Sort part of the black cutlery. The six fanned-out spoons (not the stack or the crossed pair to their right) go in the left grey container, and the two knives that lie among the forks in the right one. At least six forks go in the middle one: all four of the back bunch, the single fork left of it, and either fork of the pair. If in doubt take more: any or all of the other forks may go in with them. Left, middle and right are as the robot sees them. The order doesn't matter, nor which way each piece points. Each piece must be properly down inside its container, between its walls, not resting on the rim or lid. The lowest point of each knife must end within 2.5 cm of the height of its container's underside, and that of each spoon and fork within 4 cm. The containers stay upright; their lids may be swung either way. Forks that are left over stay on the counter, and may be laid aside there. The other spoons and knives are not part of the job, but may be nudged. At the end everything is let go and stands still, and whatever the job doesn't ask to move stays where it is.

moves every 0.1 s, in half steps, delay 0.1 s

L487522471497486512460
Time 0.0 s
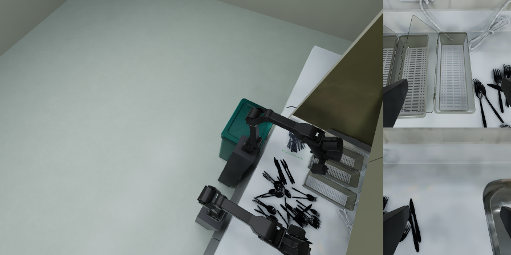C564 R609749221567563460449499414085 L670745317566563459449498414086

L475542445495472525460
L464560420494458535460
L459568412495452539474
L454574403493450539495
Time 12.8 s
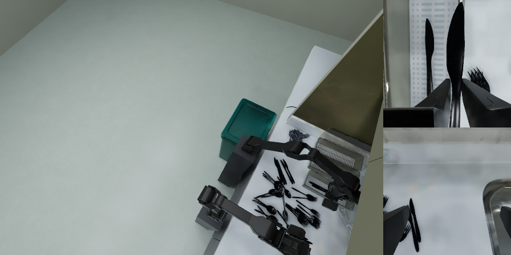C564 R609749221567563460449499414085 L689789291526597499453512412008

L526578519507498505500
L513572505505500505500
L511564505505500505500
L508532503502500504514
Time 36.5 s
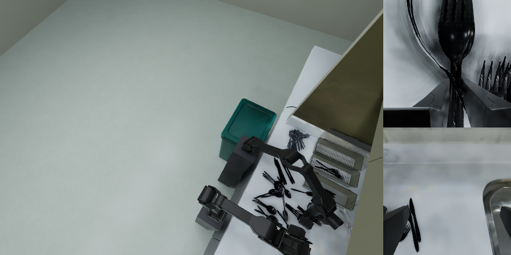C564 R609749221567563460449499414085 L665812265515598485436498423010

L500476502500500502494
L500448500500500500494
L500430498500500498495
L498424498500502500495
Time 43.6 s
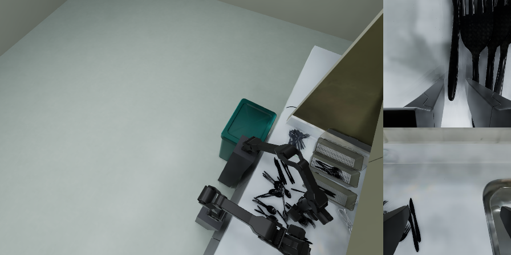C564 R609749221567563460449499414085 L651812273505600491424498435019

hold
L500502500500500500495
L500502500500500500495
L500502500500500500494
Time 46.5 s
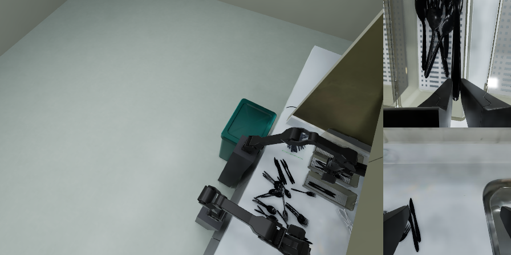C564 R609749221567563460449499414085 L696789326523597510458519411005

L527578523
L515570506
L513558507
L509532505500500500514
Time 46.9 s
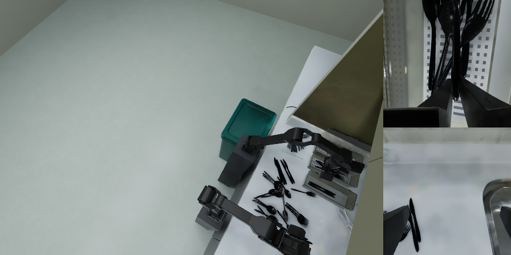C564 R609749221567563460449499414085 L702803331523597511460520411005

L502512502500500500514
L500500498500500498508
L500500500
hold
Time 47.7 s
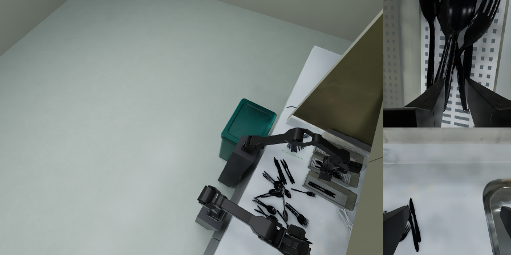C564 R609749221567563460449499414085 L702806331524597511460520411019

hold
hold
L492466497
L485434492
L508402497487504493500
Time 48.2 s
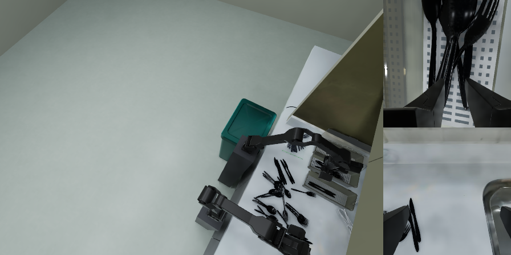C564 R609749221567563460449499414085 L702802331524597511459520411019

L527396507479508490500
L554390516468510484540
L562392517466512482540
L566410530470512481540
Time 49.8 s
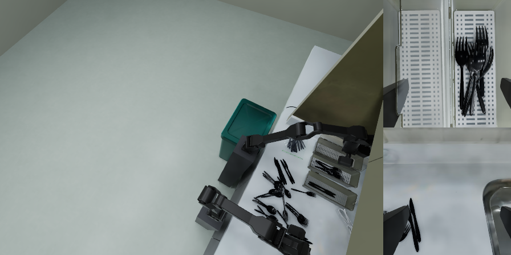C564 R609749221567563460449499414085 L717778337531593480452497412085

L461498426
L458522420
L459536422
L464538434
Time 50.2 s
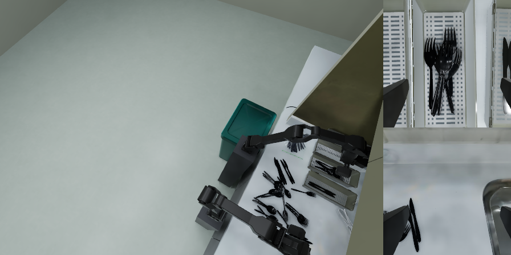C564 R609749221567563460449499414085 L709779322531593480452497412085

L470532447
L485518474
L495506491
hold
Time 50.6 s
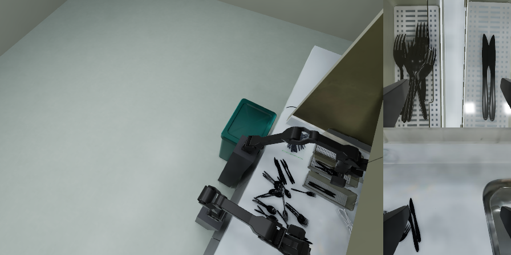C564 R609749221567563460449499414085 L704784314531593480452497412085

hold
hold
hold
hold
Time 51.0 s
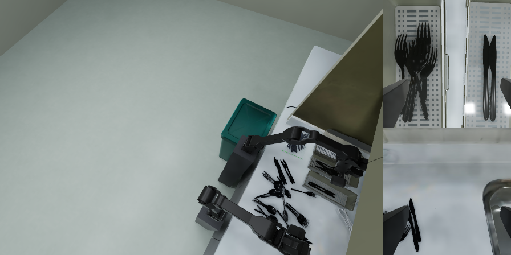C564 R609749221567563460449499414085 L704784314531593480452497412085

hold
L458504501500504502460
L416512502502506504460
L379516500502510504468
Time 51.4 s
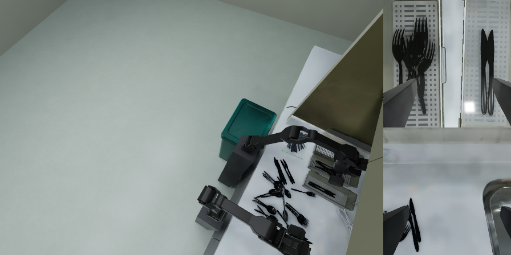C564 R609749221567563460449499414085 L699784314530593480451497413059

L365518502502512504490
L361516502502512504508
L361516502502512504500
L361516502502512504500
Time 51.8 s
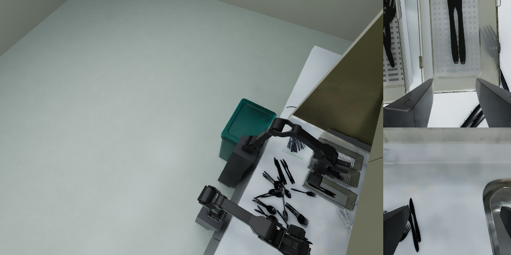C564 R609749221567563460449499414085 L672786314526594479444497417038

L360518505504510503500
L359516503504510503500
L359516501502512504500
L363518502502512504500
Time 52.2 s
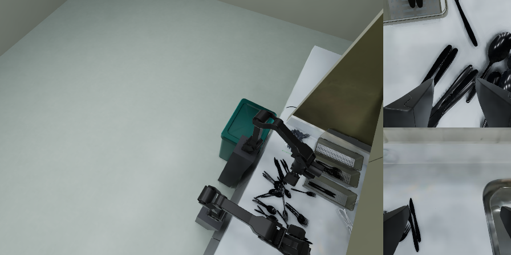C564 R609749221567563460449499414085 L644789314523595480438498422038

L365522502502512504500
L397540498502508504500
L427556493502506502500
L469556492
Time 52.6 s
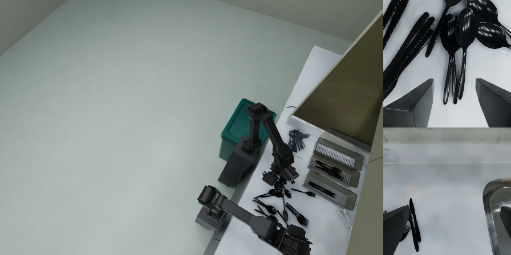C564 R609749221567563460449499414085 L620794314520596480432498426038

L497546492
L509532495
L504522498
L500510498
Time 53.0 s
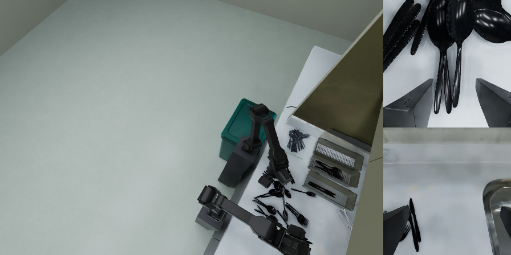C564 R609749221567563460449499414085 L618803313520596480432499427038

L500504498
hold
hold
L506508501
L512516503500504502500
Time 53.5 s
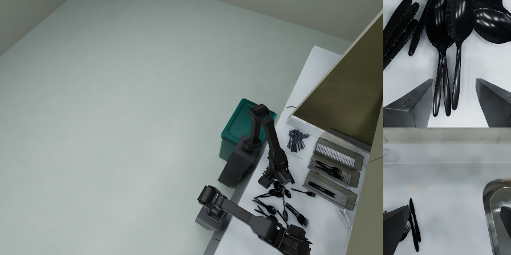C564 R609749221567563460449499414085 L619804313520596480432499427038

L512520503
L506520499
L504520498
L504522498
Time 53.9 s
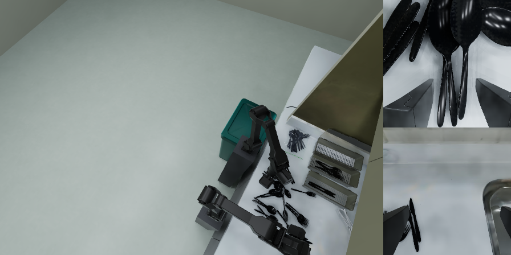C564 R609749221567563460449499414085 L620807313519596480430498428038

L502518498
L500514500
L500508500500500500494
L500506500500500500494
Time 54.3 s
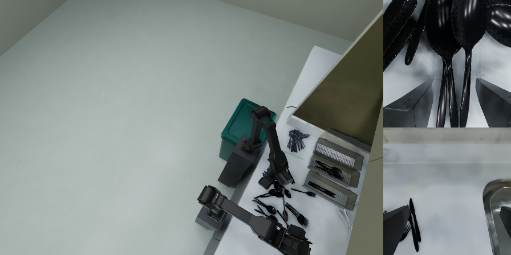C564 R609749221567563460449499414085 L621810312519596480431498428036

L500502500500500500488
L498502500500500500488
L498500500500500500488
L500500502500500500491
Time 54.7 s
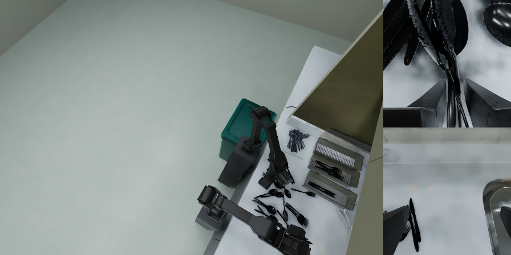C564 R609749221567563460449499414085 L621811312519596480431498428016

L502500500500500500494
L500502500500500500495
L498474498500500500495
L498450500500500500495
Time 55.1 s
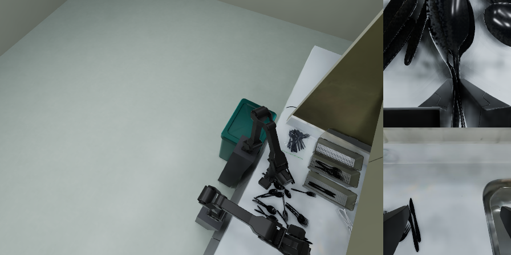C564 R609749221567563460449499414085 L621810312519596479431498428005

L502430498
L502428502
L502434500500500500504
L500446500
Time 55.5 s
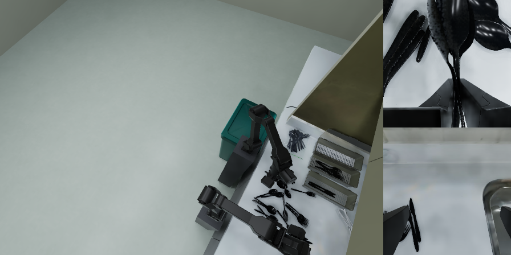C564 R609749221567563460449499414085 L621797312519596480431498428004

L500470500
L500490500
hold
hold
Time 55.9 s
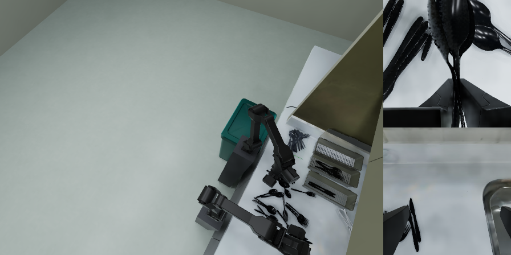C564 R609749221567563460449499414085 L621792312519596480431498428004

L540492513504496498500
L580486527510490497500
L613476539513486494500
L626474541515486494500
L632474545517484494500
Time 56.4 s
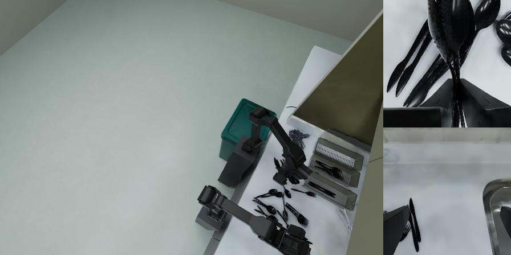C564 R609749221567563460449499414085 L638789317522597487436504423004

L632476545517484494500
L632476545515484494500
L632478545515486494500
L630486543515486492500
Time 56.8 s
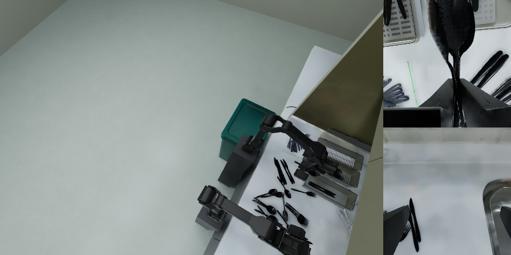C564 R609749221567563460449499414085 L664785326526597501445515418004

L630492543515486492500
L628496543513486490500
L626500543511488491500
L624504544511488491500
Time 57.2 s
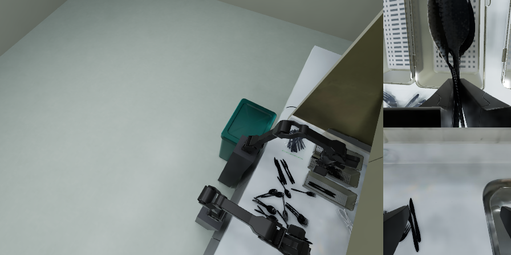C564 R609749221567563460449499414085 L690784334531594512454526415004

L626508541511488491500
L620516542511488491500
L614522541511488493500
L581546535508492501500
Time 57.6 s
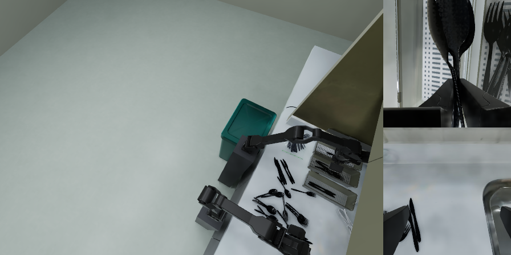C564 R609749221567563460449499414085 L715788342535591522463535414004

L550568528505496507500
L525570521503500510500
L518560514501502508500
L509532509500500504515
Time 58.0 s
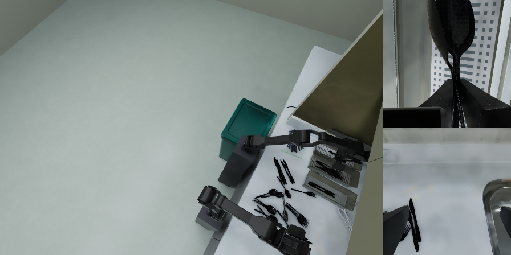C564 R609749221567563460449499414085 L724801348530592526463536414004

L502510504500500500515
L500500500500500500511
hold
hold
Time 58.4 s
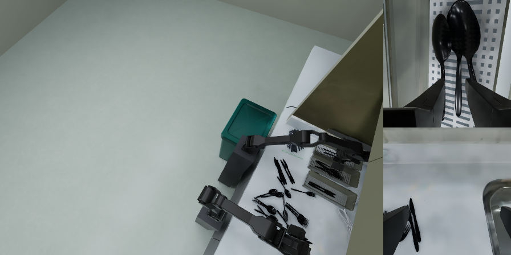C564 R609749221567563460449499414085 L725803348530592526462536415019

hold
hold
L489468491500500496500
L480434480499500492500
L456420465497504490500
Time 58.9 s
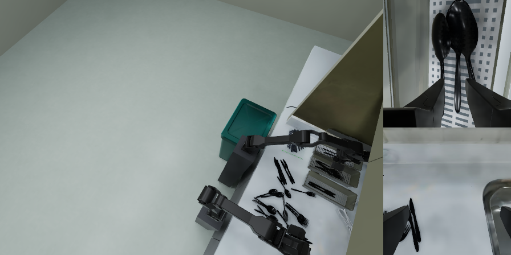C564 R609749221567563460449499414085 L724800347531592526463536415019

L436424457495510495500
L407462449492520503500
L389492445489528511500
L378510442488532516500
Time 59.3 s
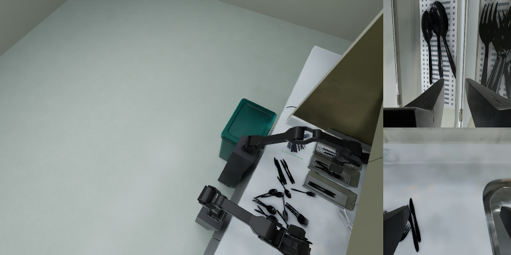C564 R609749221567563460449499414085 L709787338534592519456533417019

L378510440490532515500
L378510440490532513500
L378510442490532513500
L378510442488532516500
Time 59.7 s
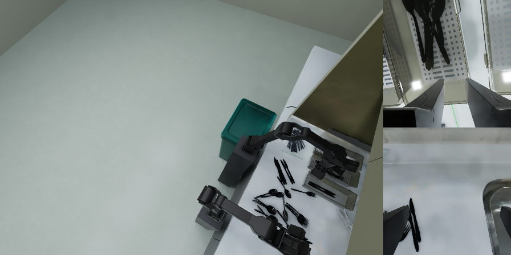C564 R609749221567563460449499414085 L684789326527596505435522427019

L378512442490532515500
L378510440490532515500
L376510440490532515500
L380514442488530514500
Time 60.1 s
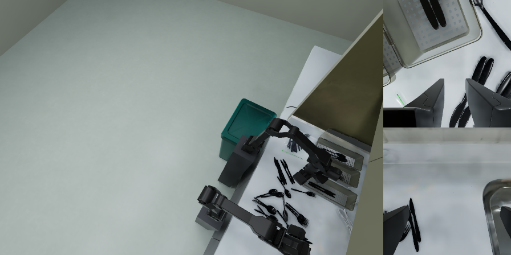C564 R609749221567563460449499414085 L659790314516598492419509442019

L384518443490528513500
L414534452491522511500
L439550461495518509500
L473552479497508504500
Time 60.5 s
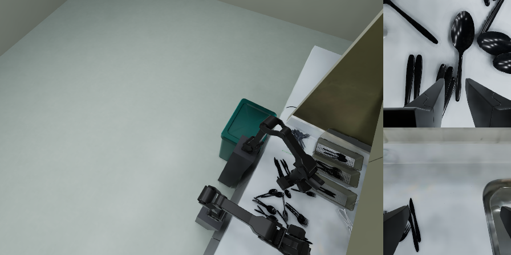C564 R609749221567563460449499414085 L638795303506599484410498457019

L493546489
L503530496
L502520496
L502508498
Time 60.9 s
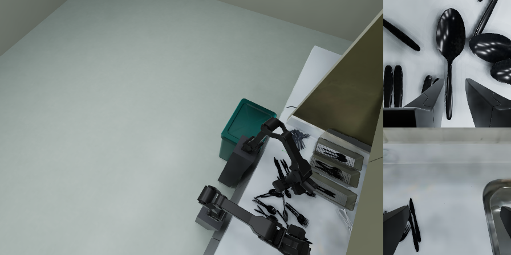C564 R609749221567563460449499414085 L636803301504598483409497459019

L500504500
hold
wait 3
L503516496500502500500
L505530491500504500500
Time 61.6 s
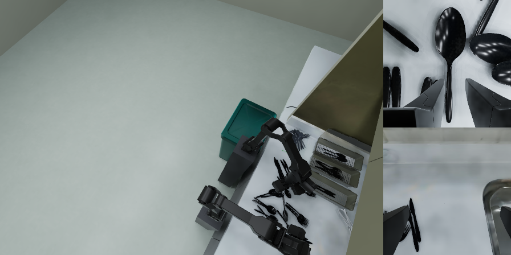C564 R609749221567563460449499414085 L636805301504598483409497459019

L503532494
L502524496
L500518500
L500514500
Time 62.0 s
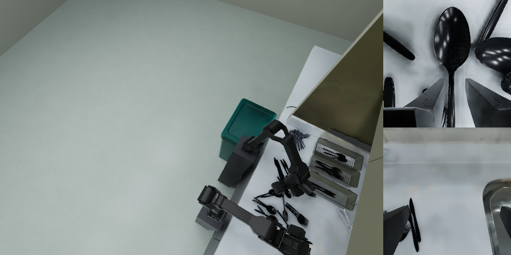C564 R609749221567563460449499414085 L637810300504598483408497460019

L500510500500500500495
L500504500500500500495
L500502500500500500494
L500502500500500500495
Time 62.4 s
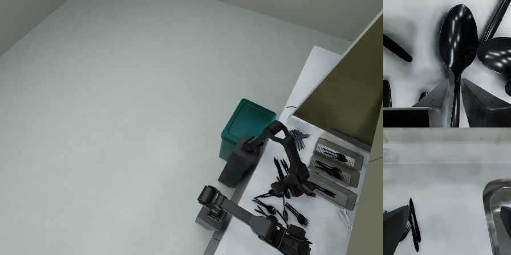C564 R609749221567563460449499414085 L637812300504598483408497460012

L500502500500500500495
L500500500500500500495
L500474500502500500495
L500448500500500500495
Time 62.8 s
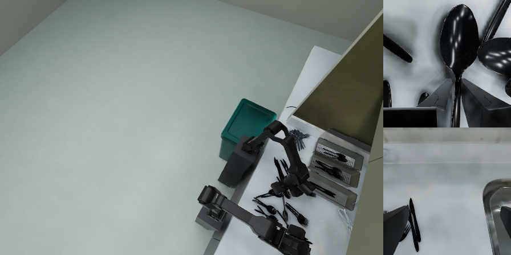C564 R609749221567563460449499414085 L637811300504598483408497461006

L502430498500500498495
L500428502500500500495
L502434500500500498507
L500444500
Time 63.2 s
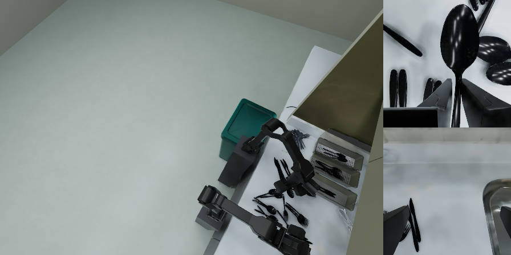C564 R609749221567563460449499414085 L637798300504598483408497461006

L500470500
L500490500
hold
hold
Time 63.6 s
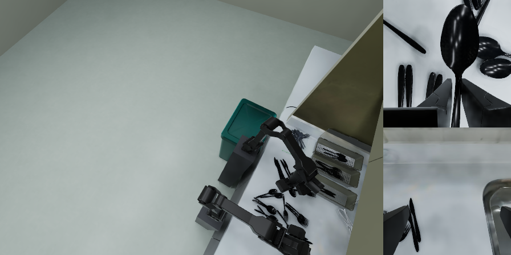C564 R609749221567563460449499414085 L637793300505598483408498461006

L537492520504490498500
L572484544507478493500
L602474562510468487500
L613472567512466486500
L619472570514464486500
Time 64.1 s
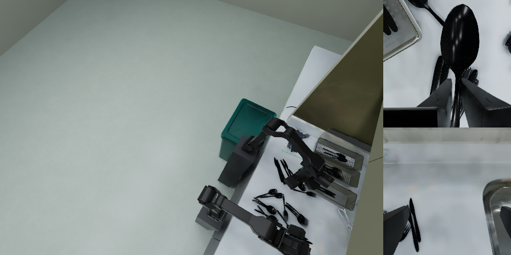C564 R609749221567563460449499414085 L652790308512599490416505447006

L617472573514464486500
L615478571512466486500
L615484571512468486500
L615492571513470488500
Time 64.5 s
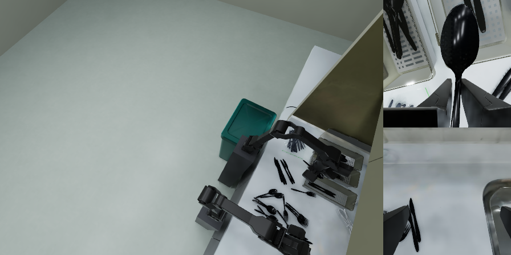C564 R609749221567563460449499414085 L676785323522597503432518429006

L615496571513470488500
L611502569511470489500
L611506567511470489500
L607516566511474489500
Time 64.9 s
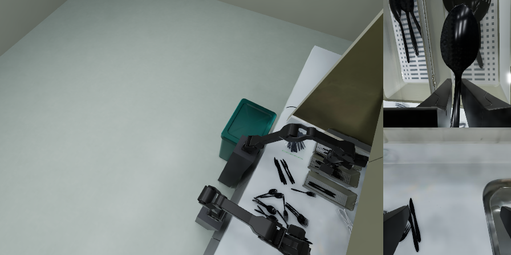C564 R609749221567563460449499414085 L700786337528595517449529419006

L602522562509476491500
L572548548505486493500
L544568533502494498500
L524568519
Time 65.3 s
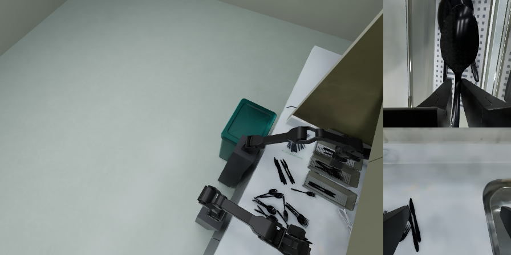C564 R609749221567563460449499414085 L717793349530592526463536414006

L518558516
L509528507500500498514
L504510502500500498514
L502500498500500500508
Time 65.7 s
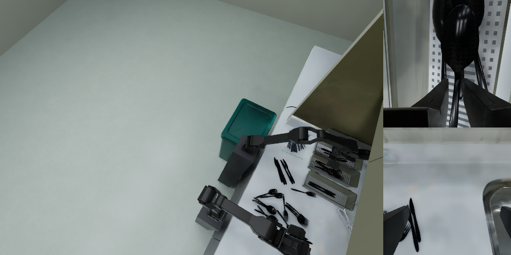C564 R609749221567563460449499414085 L720803351529592526463536415017

hold
hold
hold
hold
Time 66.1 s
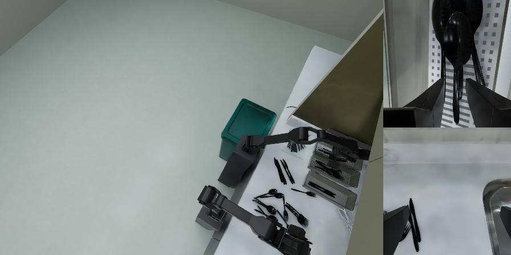C564 R609749221567563460449499414085 L720803351530592526462536415019

L489468489
L478432481
L454418465498496498500
L431426458496492500500
L405462445492486499532
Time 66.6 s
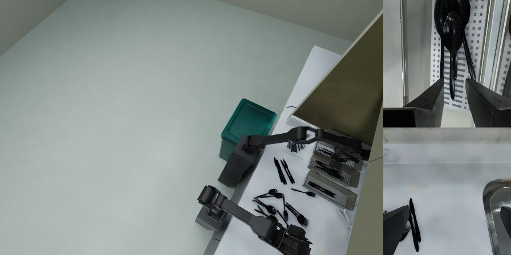C564 R609749221567563460449499414085 L714791346529592526464536414019

L388490439488482499532
L378510438486480500518
L378508438486480498500
L380508438488480497500
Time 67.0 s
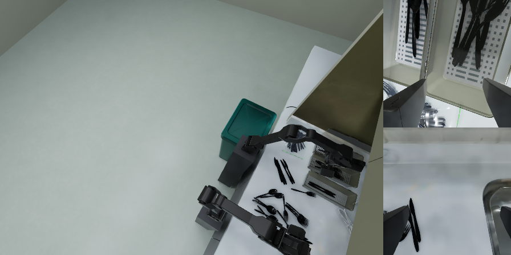C564 R609749221567563460449499414085 L692787335528593523475530408051

L378510438486478500500
L378508438486478500500
L378508438486478500500
L378508438488480499500
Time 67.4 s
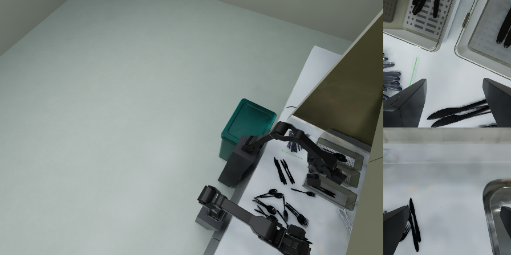C564 R609749221567563460449499414085 L667788323526595519490522403051

L378510438488480499500
L378508440486480500500
L378508438486478500500
L378508438488478499500
